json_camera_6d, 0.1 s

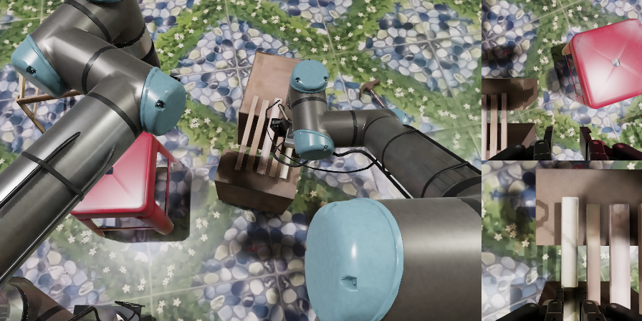R 145 -58 968, 2 36 93, -97 -23 11, 17. L -185 -130 732, 1 36 93, -97 -23 9, 34. Camera 1156, -1 -36 -93
{"right": {"position": [0.145, -0.058, 0.968], "rotation": [-0.250, 0.905, -0.343, -0.968, -0.227, 0.106], "gripper": 0.017}, "left": {"position": [-0.185, -0.130, 0.732], "rotation": [-0.243, 0.906, -0.346, -0.970, -0.225, 0.092], "gripper": 0.034}}

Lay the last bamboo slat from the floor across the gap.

{"right": {"position": [0.144, -0.055, 0.975], "rotation": [-0.249, 0.906, -0.344, -0.968, -0.226, 0.105], "gripper": 0.031}, "left": {"position": [-0.185, -0.130, 0.732], "rotation": [-0.243, 0.906, -0.346, -0.970, -0.225, 0.092], "gripper": 0.034}}
